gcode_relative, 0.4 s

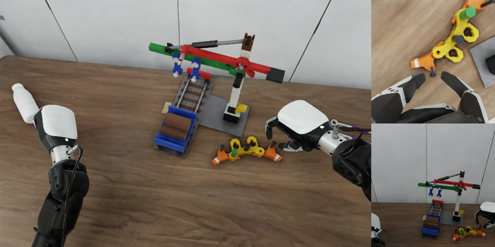R 511 -241 62, 2 9 -100, 66 75 8, 22, tips -8 134 177, -5 177 172, -12 129 110, -34 125 105, -51 127 109. L 478 381 42, 5 67 -74, 100 0 6, 25, tips 52 133 169, 48 179 163, 41 132 105, 62 128 97, 78 128 96. Camera 170 -50 759, 46 6 -88, 12 -99 -1

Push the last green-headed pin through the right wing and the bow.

T1 G91 G1 X0.0 Y0.0 Z0.0 A0.0 B0.0 C0.0 S27.0
T2 G91 G1 X-2.0 Y2.2 Z-21.7 A2.3 B1.0 C1.1 S30.7
